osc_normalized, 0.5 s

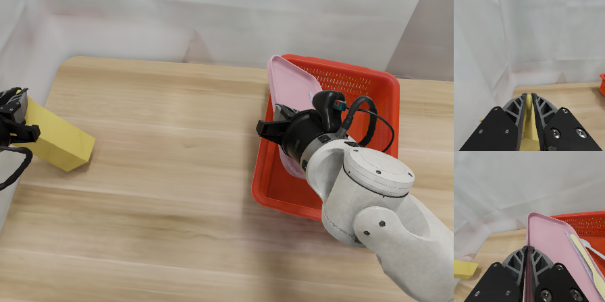R 430 -47 215, 79 29 -53, 8 -92 -39, 4. L 441 375 245, 88 -14 -45, -17 -99 -1, 9. Camera 95 39 802, 41 0 -91, 0 -100 0

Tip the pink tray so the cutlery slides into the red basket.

[0.058, -0.135, 0.097, 0.401, 0.013, -0.122, 1.00, 0.000, 0.000, 0.000, 0.000, 0.000, 0.000, 1.00]
